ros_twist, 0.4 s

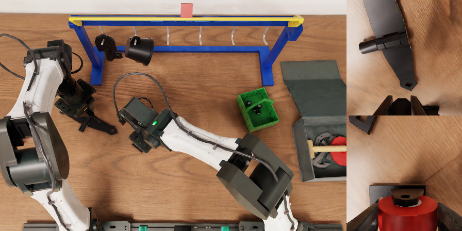R 287 118 47, 22 27 -94, 77 -63 0, 53. L 344 285 91, -11 -14 -98, 79 -62 0, 15. Camera 42 35 898, 34 -1 -94, 0 -100 0

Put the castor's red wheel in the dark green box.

right_twist: {linear: {x: 0.012, y: 0.013, z: 0.058}, angular: {x: -0.01, y: 0.01, z: 0.00}}
right_gripper: {position: 0.013}
left_twist: {linear: {x: 0.000, y: 0.000, z: 0.000}, angular: {x: 0.00, y: 0.00, z: 0.00}}
left_gripper: {position: 0.001}
